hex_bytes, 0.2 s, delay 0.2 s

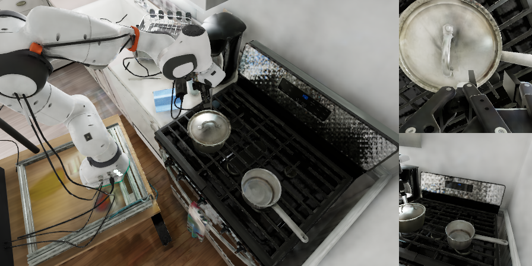R 32 744 629, 14 99 2, -9 -1 100, 40. Camera 976, 0 84 54, 100 0 0

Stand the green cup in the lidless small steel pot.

83A9518297DA7B67F58A2
